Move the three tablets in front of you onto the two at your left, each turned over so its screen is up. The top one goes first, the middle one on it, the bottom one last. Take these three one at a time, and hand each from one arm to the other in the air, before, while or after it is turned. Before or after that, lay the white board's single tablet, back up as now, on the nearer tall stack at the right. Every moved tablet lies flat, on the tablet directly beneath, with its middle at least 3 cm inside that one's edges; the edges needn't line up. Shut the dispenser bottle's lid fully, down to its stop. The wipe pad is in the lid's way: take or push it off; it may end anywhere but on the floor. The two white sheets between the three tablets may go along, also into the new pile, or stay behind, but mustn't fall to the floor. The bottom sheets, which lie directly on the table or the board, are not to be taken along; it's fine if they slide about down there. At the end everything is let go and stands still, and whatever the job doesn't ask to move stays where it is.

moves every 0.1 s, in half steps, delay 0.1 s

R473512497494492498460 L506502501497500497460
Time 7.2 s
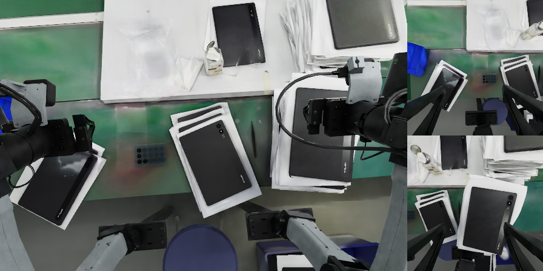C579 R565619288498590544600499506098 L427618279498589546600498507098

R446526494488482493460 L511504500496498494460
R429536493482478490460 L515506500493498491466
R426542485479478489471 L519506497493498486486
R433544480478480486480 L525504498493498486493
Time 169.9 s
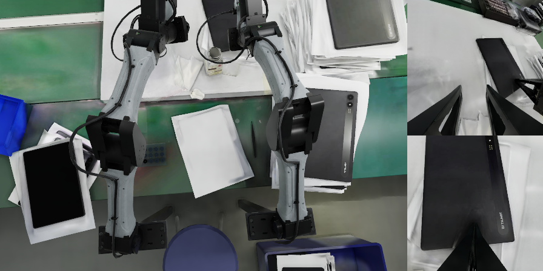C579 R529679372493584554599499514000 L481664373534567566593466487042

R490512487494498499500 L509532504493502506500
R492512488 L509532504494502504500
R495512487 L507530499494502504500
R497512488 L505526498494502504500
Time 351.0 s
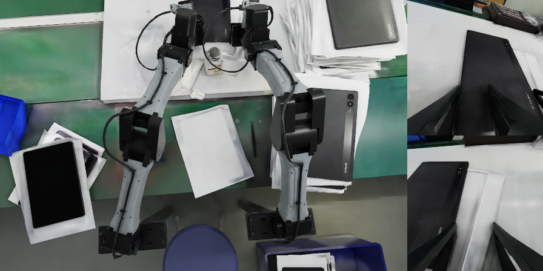C579 R532681384489563577599505510059 L489679383513558581597475502048

R485504494494496499500 L580526480477516453500
R484504497494496499500 L581528483480516450500
R484504497496496500500 L583524479481520448510
R483504495 L584520473479524447510
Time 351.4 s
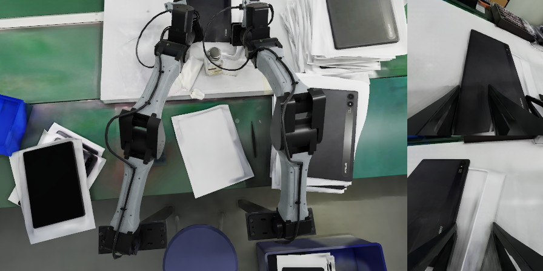C579 R532681383490565575599505509059 L489678385518558579592462506051

R483504495 L584518473479528447512
R483504495 L581518474479528447506
R483504495 L580516471479528447509
R483504495 L579514469479528447506
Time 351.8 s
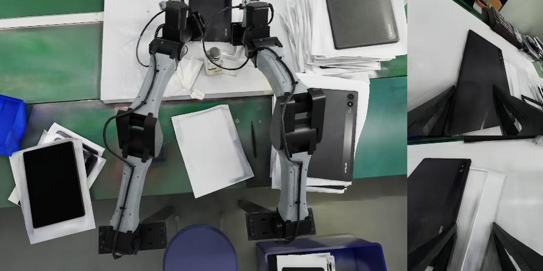C579 R532681384490566575599505509059 L490676386530555578584446506066

R483504495 L579510469481530448510
R483504495 L579506469483530449507
R483504495 L579500469485530450510
R485504495 L577498468485530450507
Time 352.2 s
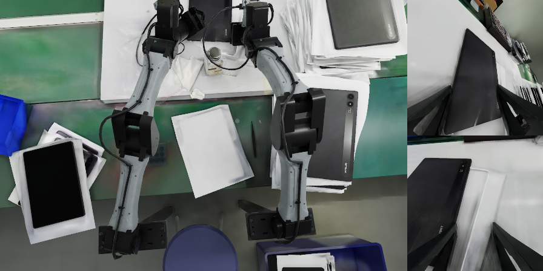C579 R532681384490566575599505509059 L491674387541551575574433505079

R483504495 L576494470487530451510
R485504495 L576490470487530451507
R483504495 L574482469487532451507
R483504495 L573476468488532451500
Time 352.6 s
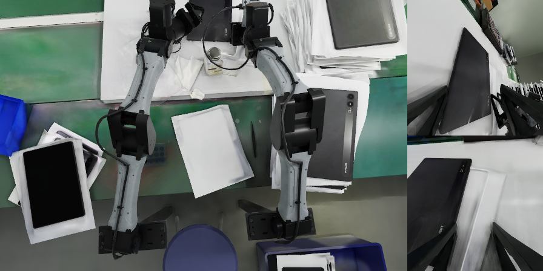C579 R532681384490566575599505509059 L490672387551545573562422506091

R483504495 L573468468491534450500
R483504495 L572462470493532451500
R483504495 L574454469495532456500
R483504495 L577446468500532461500
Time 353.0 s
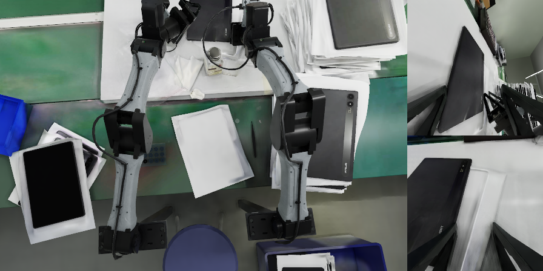C579 R532681384490566575599505509059 L489671388558539571549413508094

R483504495 L579448469503532468500
R483504495 L580444467504532471500
R483504495 L580442467505532474500
R483504495 L582438468505532474500
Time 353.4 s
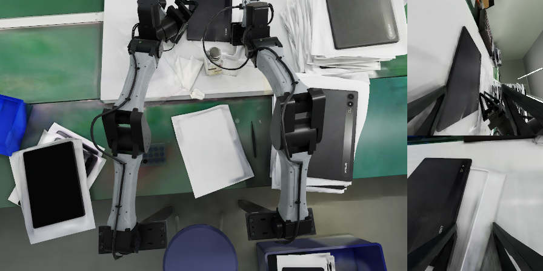C579 R532681384490566575599505509059 L488669388561536570542410510094

R483504495 L580434467507532473500
R483504495 L577440468507530475500
R485504495 L547460477500518480500
R487504494 L514472488497510486500
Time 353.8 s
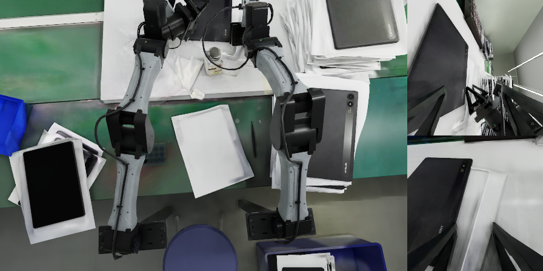C579 R531681383489566575599505510059 L499662385572527564533406502094

R489504495 L495478496498504490500
R491504496 L493480497499502493500
R491504496 L490482498
R493504497 L490484498
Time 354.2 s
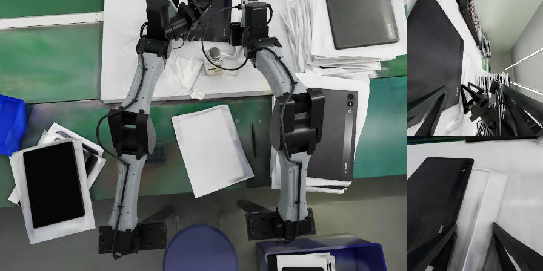C579 R531681383489566575599505510059 L501662384575525562530405502094

R493504497 L490476498
R493504497 L489470500
R493504497 L489470500
R493504497 L490472498
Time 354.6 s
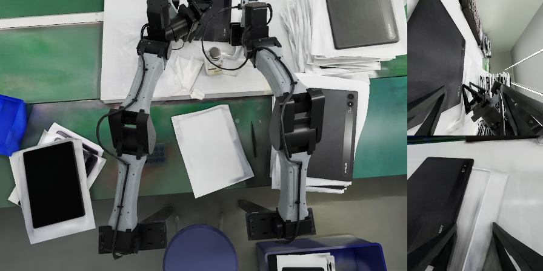C579 R531681383489566575599505510059 L501663384575525562530405503094

R493504497 L490470498
R493504495 L490472498
R493504495 L490470498
R495504496 L490470498
R495504496 L490470498
R495504496 L490470498
R495504496 L490470498
R495504496 L490470498
R495504496 L490470498
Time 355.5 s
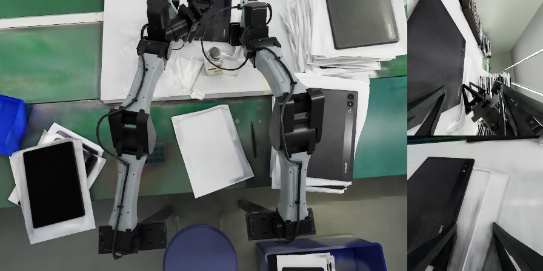C579 R531681383489566575599505511059 L501663384575525562530405503094

R495504496 L492470499
R495504496 L494470499
R495504496 L498472499
R495504496 L501472498
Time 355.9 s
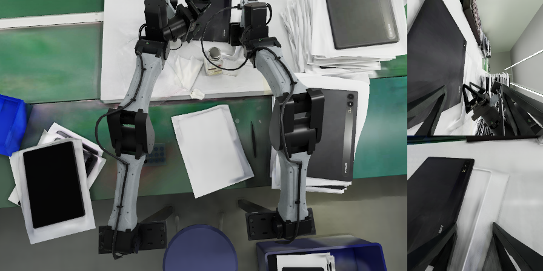C579 R531681383488566575599505511059 L500663384575525561528404504094

R495504496 L503472499
R495504496 L501472498
R495504496 L501472498
R495504496 L503472499
R495504496 L501472498
R495504496 L501474498
R495504496 L501474498
R495504496 L503474499
R495504496 L501476498
R495504496 L501476498
R508498497 L501476492506500511494
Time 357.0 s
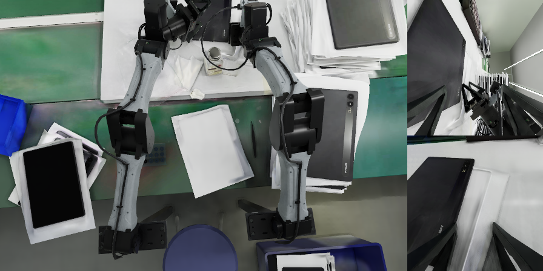C579 R531681383488566575599505511059 L500663384575525561528404504094

R520492498 L500474485510498522494
R531486498 L495480487515496535489
R544480499502500501500 L492484492520494544492
R556474500 L488494502522492549487
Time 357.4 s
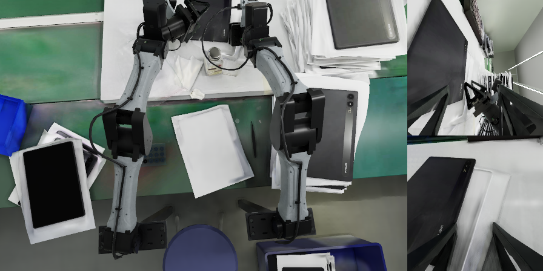C579 R530681383486566574599506513059 L498661382572529563536407502083

R569470502 L488516502519492552491
R562470498502506496500 L489530500516492555487
R561470500502510496500 L489532500514494554491
R561472500502512494500 L485524500515494557487
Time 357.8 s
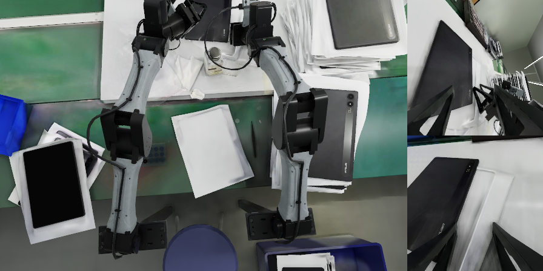C579 R530680383480565573598509518059 L495663383561539569558419495064

R561472500503514493500 L481516503517494555491
R561472500503514493500 L481510505519492556490
R561472500503514493500 L480504506519492556494
R561472500501516492500 L482506507518492558495
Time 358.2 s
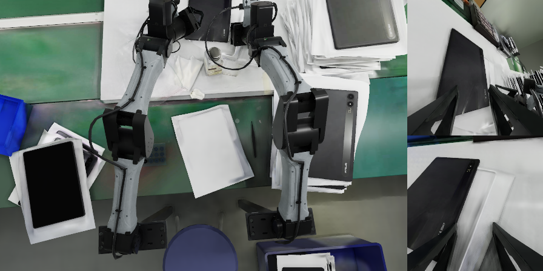C579 R530680383480565573598510519059 L492667384549547573576436491050

R561472500501516492500 L483508510518492558500
R561472500501516492500 L482508512518492558500
R561472500501516492500 L483510514520492559500
R561472500501516492500 L482512516519492556500
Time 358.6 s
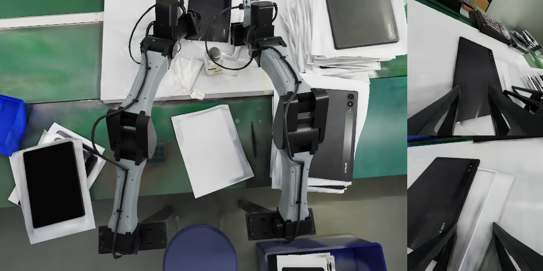C579 R530680383480565573598510519059 L489669385536551578588454490048

R561472500501516492500 L482516516515494550500
R561472500501516492500 L485516515513494540500
R561472500501516492500 L490524513509496530500
R556472500503514493500 L494544508502498520500
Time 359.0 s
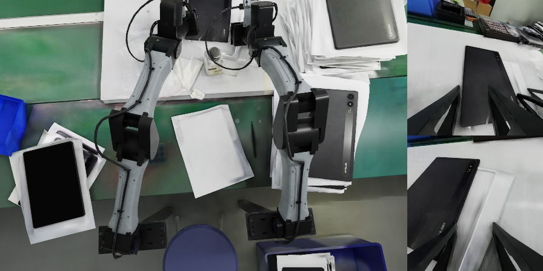C579 R531680383479565573598510519059 L486667387523550583596474489048

R549474502503514493500 L501552507498498514500
R530472506507510494500 L503558508498500510500
R511472509508506497500 L504554506497500507500
R505472509508504497500 L505546504497500507500
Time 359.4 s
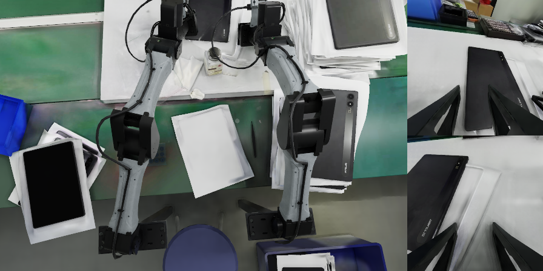C579 R537680382484568572599508514059 L485669388521550584597478489048

R505472509508504497500 L506536502499500506500
R505472509508504497500 L506534502499500506500
R505472509508504497500 L506536502498500506500
R505472509508504497500 L504540500497500507500
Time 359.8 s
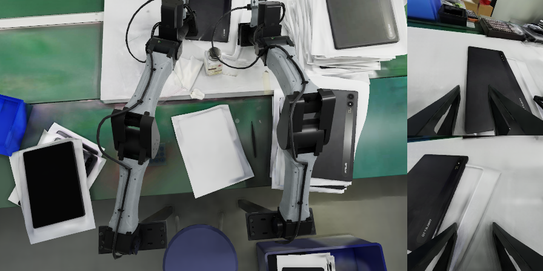C579 R537680382484568572599508514059 L485670389521549584597478489048

R502472510509502500500 L504540500495500507500
R500472509509502500500 L504540500495500507500
R498472510508500501500 L504540500495498507500
R496472509508500501500 L505540498495500507500
